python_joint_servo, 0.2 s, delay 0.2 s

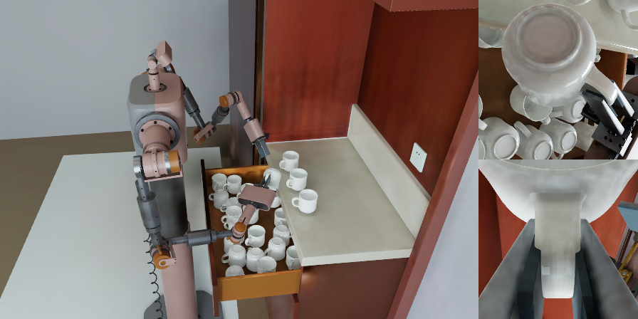R joints 95 -85 -101 -79 116 49 66, 446 -88 313, 54 82 19, -82 56 -9, 9. L joints -114 -98 140 -120 -16 98 -73, 453 19 376, 35 -58 -74, 6 -77 63, 78. Camera 111 -1554 1440, 12 82 -56, 99 -14 0
right.servo_j([1.655, -1.486, -1.770, -1.387, 2.030, 0.857, 1.153])
right.gripper.move(0.009)
left.servo_j([-1.990, -1.714, 2.439, -2.098, -0.285, 1.711, -1.281])
left.gripper.move(0.078)

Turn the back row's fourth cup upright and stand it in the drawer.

right.servo_j([1.680, -1.438, -1.801, -1.411, 1.958, 0.865, 1.144])
right.gripper.move(0.000)
left.servo_j([-1.994, -1.722, 2.449, -2.090, -0.280, 1.720, -1.291])
